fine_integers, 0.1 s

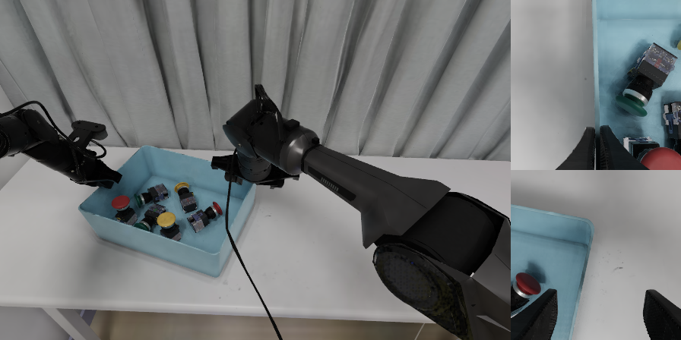R 453 -16 146, 45 -5 -89, -14 -99 -2, 59. L 490 318 96, 40 -19 -90, -33 -94 6, 3. Camera 10 -5 567, 75 -1 -66, 0 -100 2
45253,-1605,14581,30346,-2267,7255,5900,48973,31839,9610,28993,-4773,6529,318

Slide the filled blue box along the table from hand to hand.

41249,-3475,20084,31369,-1723,8261,5963,48377,37524,9814,29092,-4948,6416,0
